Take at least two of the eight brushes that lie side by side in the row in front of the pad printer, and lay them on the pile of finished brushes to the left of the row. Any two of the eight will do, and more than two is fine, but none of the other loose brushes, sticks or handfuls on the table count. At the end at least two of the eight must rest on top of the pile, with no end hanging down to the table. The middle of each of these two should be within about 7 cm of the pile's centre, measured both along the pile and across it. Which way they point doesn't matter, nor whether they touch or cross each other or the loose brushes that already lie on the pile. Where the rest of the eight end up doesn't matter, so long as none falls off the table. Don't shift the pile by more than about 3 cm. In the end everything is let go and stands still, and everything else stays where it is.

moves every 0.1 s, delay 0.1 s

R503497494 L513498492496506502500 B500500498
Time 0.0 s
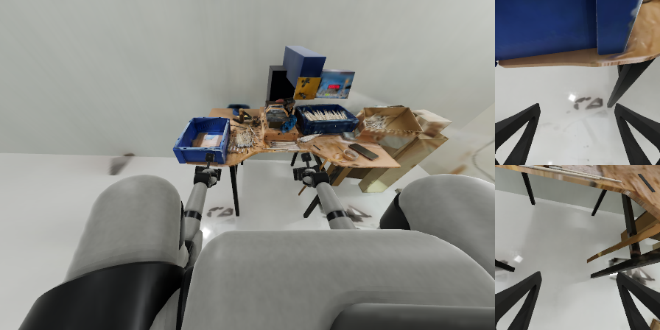C546 R582653385511564576598481502089e572603266 L445653385488565575598521497089e452602267

R504495488 L526498484493512504500
R505497489 L521497488495510504500
R505502486 L516503483494510505500
R504499484 L522501480492513506500
R503499488 L520499485494510504500
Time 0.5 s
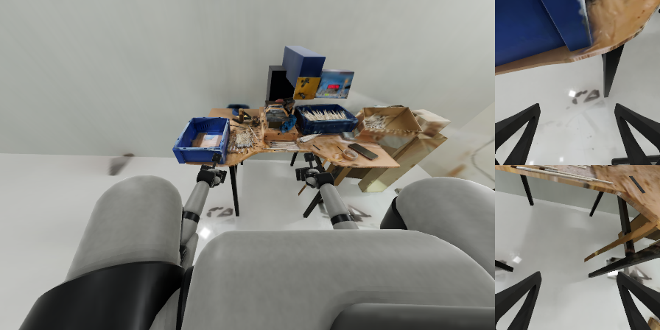C546 R584649381511563577598481502089e574604262 L457651379497572569594526477089e448601265

R504500487 L518499486494509504500
R504499484 L522497484493512505500
R503499487 L520496489495511504500
R503501487 L516495489495510504500
R503499485 L520495484493512506500
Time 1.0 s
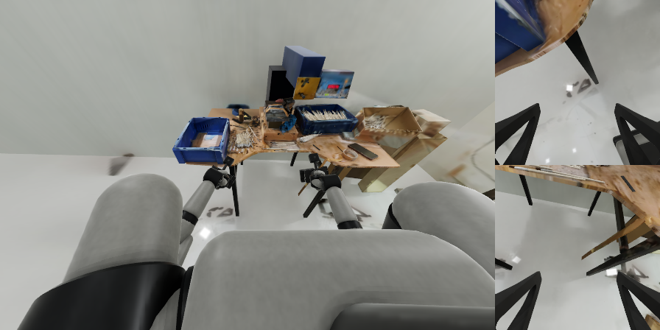C546 R588646376511563577598481501089e576605256 L469651371504580559585528456089e442597266

R503499488 L521495489495510504500
R502500487 L518495490495510504500
R503498484 L520495486493513506500
R503499487 L519496488495510504500
R503500487 L517494491496509504500
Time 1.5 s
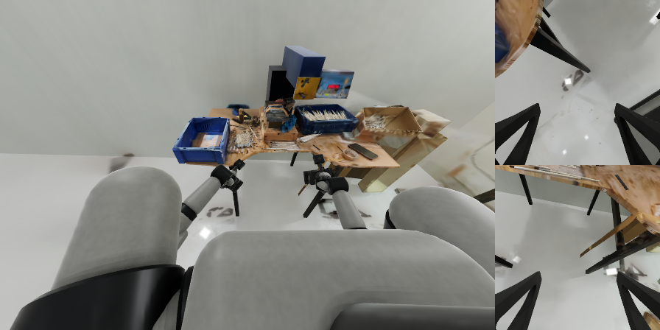C546 R590643371512563577598480501089e578605251 L480649364510586550574527438089e438592271

R503499485 L521495486493512505500
R503499488 L520496489495510503500
R502500487 L516494492496509504500
R503498485 L521495486493512506500
R502499488 L520497488494510504500
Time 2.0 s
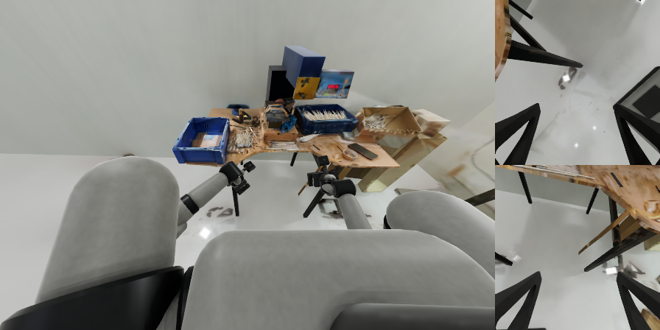C546 R593640366512563577598480501089e580605247 L491647357511592537558525422089e437586277

R502500487 L516496492495509504500
R503498485 L523495488494512505500
R503499488 L523495490495510503500
R501500488 L522493493496510503500
R503498485 L523495488493512505500
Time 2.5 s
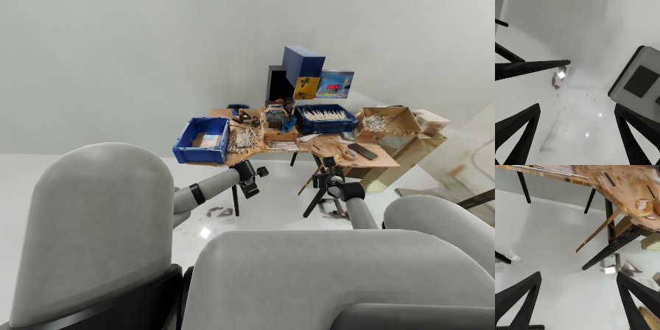C546 R596639361511563577598481501089e581605242 L500645351510596527542520411089e440578286

R502498488 L522497489495510503500
R501500487 L523493493496509502500
R502499485 L526495487493512504500
R503499488 L522496488494510503500e515481518
R501500489 L524493492496509502500e517481518
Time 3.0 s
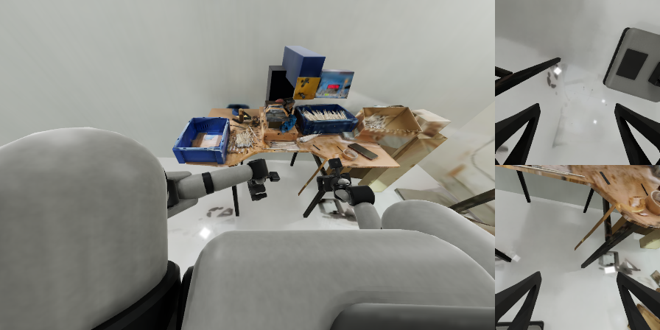C546 R599635356512563577598480501089e582605237 L513644342508599512522510403089e446570295

R501499488 L520495493496510504500
R502499488 L523496490495511503500
R498502491 L519495494497506500500
R498502492 L513497496498504501500
R499500493 L511500493496505502500
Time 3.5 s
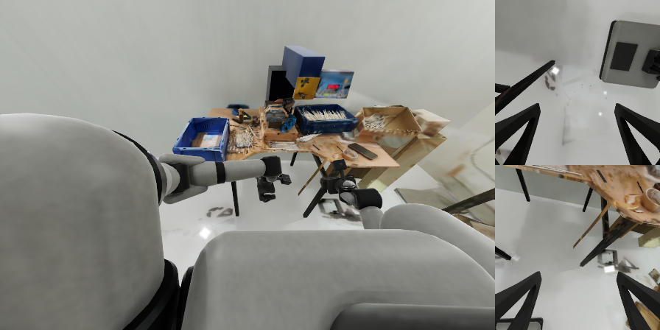C546 R601633352512563577598480501089e582604233 L519643339502600506509506401089e454562301

R500501493 L513499493496506501500
R498502494 L512497496498505500500
R498502494 L510499495498504500500
R498501494e506496495 L509500494497503501500
R498502494e507496495 L509500494497503501500
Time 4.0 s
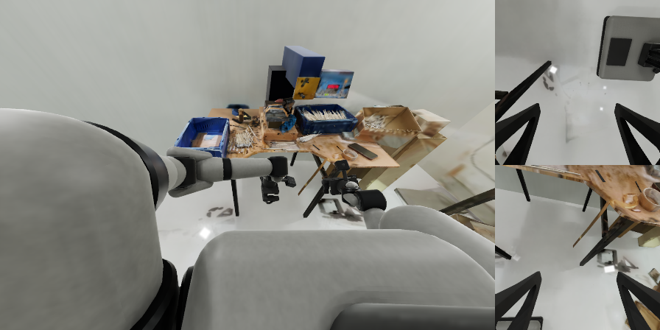C546 R601633351511563577598481502089e583604232 L523642337500600502503502400089e457560303

R500501495 L510499495498504500500
R500501496 L507500496498503500500
R498501497 L504501497e505493503
R498502497 L503501498e503494502
R498502497 L502500502
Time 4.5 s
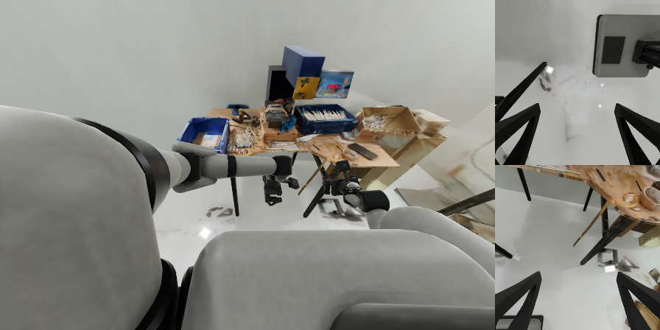C546 R602632350511564576598481502089e584603231 L525642335499600498500498400089e460558304

R498502498 L503500502
R497502498 L502500501
R498502499
R499502499
hold
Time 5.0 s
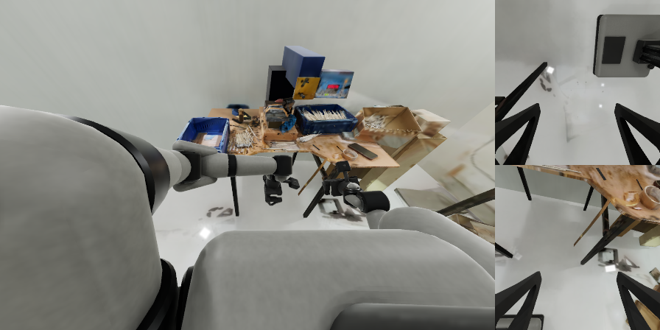C546 R601633349511564576598481502089e584603231 L525642336500600499499499400089e460557305

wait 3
B505498500
B510496500
B514494500
B517493500
B518493500
B518493500
B518493500
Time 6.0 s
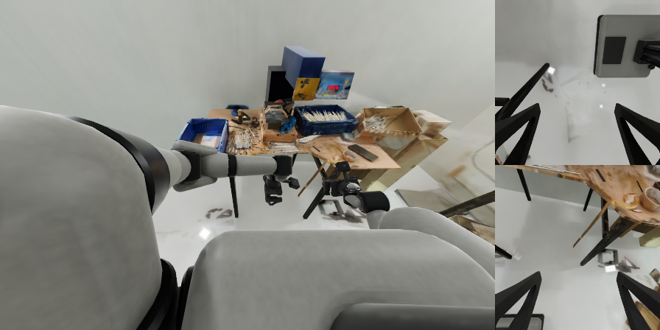C546 R601633349511564576598481502089e584603230 L526642336500600499499499400089e460557305

B518492500
B518492500
B518492500
B518492500
B517493500
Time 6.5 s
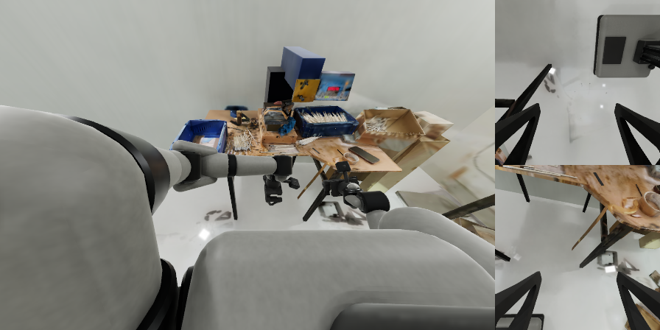C546 R601633349511564576598481502089e584603230 L526642336500600499499499400089e460557305

B517493500
B517493500
B518492500
B518492500
B518492500
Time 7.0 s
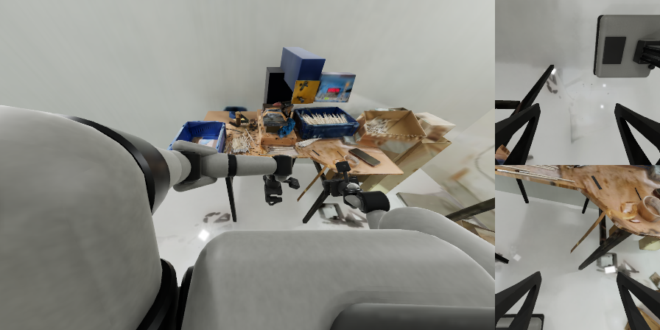C546 R601633349511564576598481502089e584603230 L526642336500600499499499400089e460557305

B518492500
B518492500
B518493500
B518493500
B518493500
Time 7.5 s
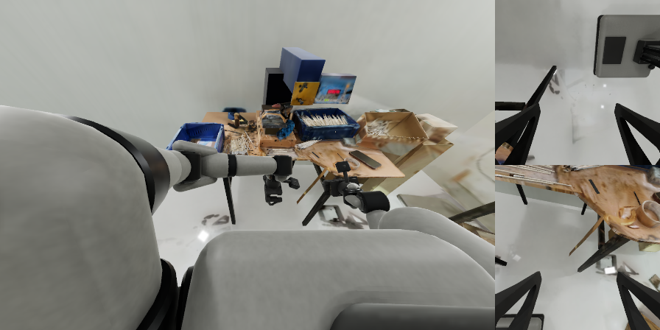C546 R601633349511564576598481502089e584603230 L526642336500600499499499400089e460557305

B518492500
B518492500
B518492500
B518492500
B517493500
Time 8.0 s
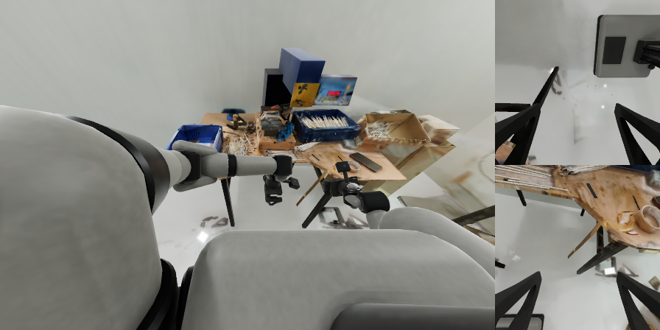C546 R601633349511564576598481502089e584603230 L526642336500600499499499400089e460557305

B517493500
B517493500
B518492500
B518492500
B518492500
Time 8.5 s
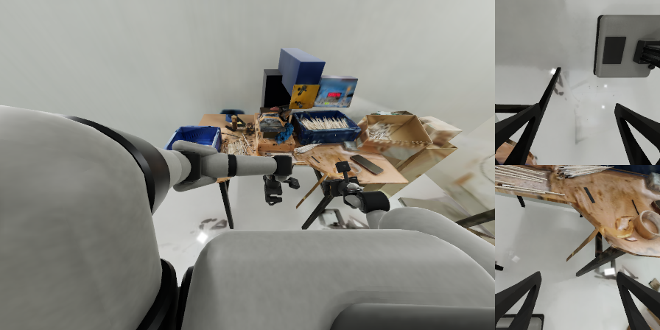C546 R601633349511564576598481502089e584603230 L526642336500600499499499400089e460557305

B518492500
B518493500
B518493500
B518493500
B518492500
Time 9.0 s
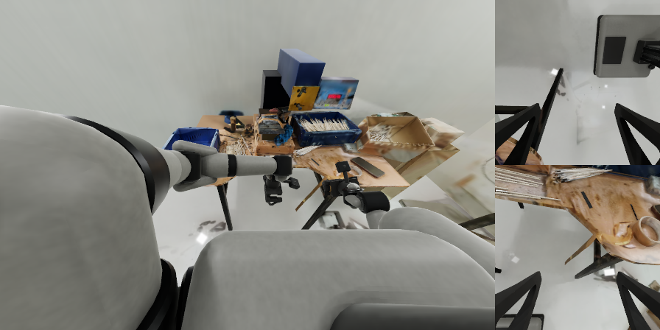C546 R601633349511564576598481502089e584603230 L526642336500600499499499400089e460557305

B518492500
B518492500
B518492500
B518493500
B518493500
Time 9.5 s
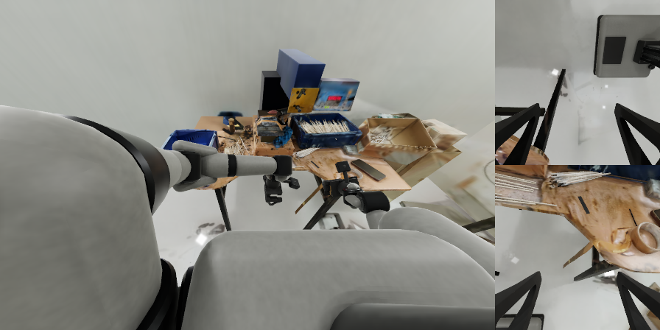C546 R601633349511564576598481502089e584603230 L526642336500600499499499400089e460557305

B518493500
B517492500
B517492500
B517492500
B518492500
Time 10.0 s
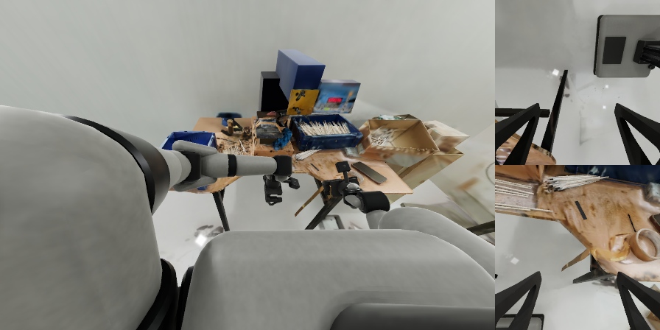C546 R601633349511564576598481502089e584603230 L526642336500600499499499400089e460557305

B518493500
B518493500
B518493500
B518492500
B518492500
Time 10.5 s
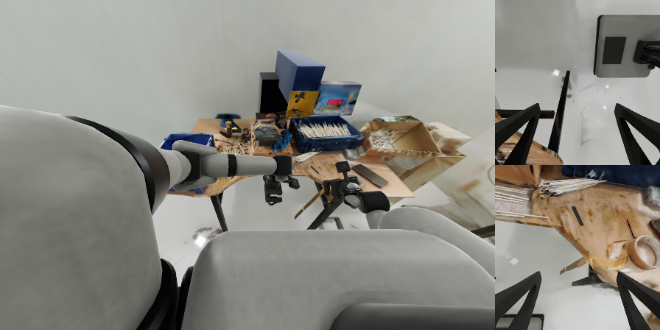C546 R601633349511564576598481502089e584603230 L526642336500600499499499400089e460557305

B518492500
B518492500
B518493500
B518493500
B518493500
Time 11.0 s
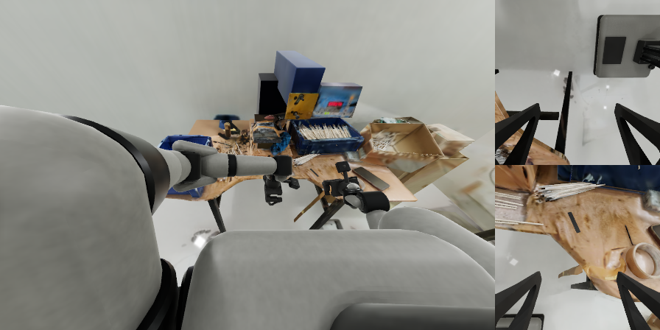C546 R601633349511564576598481502089e584603230 L526642336500600499499499400089e460557305

B518492500
B518492500
B518492500
B518492500
B517492500
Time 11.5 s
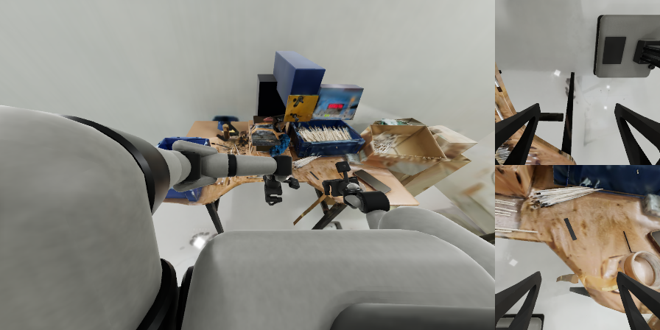C546 R601633349511564576598481502089e584603230 L526642336500600499499499400089e460557305

B517493500
B517493500
B518493500
B518492500
B518492500
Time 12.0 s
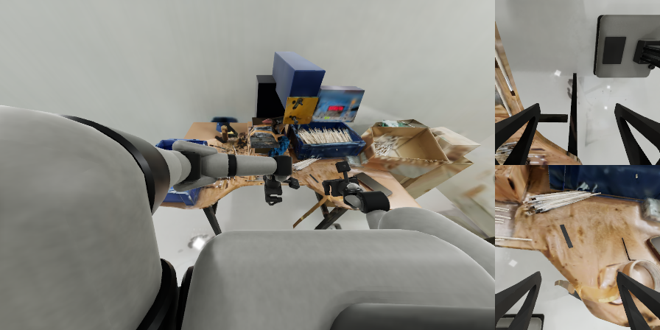C546 R601633349511564576598481502089e584603230 L526642336500600499499499400089e460557305

B518492500
B518492500
B518493500
B518493500
B518493500
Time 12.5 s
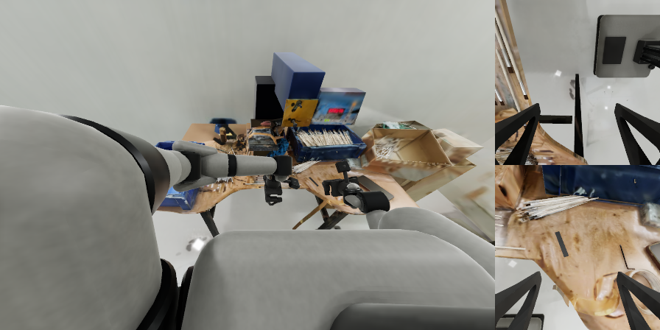C546 R601633349511564576598481502089e584603230 L526642336500600499499499400089e460557305

B518492500
B518492500
B518492500
B518492500
B518493500
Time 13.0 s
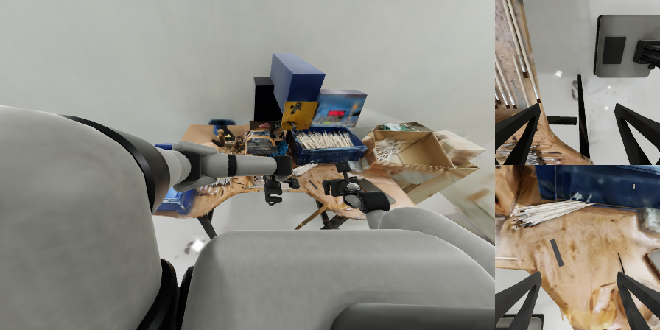C546 R601633349511564576598481502089e584603230 L526642336500600499499499400089e460557305

B517493500
B517493500
B517492500
B518492500
B518492500
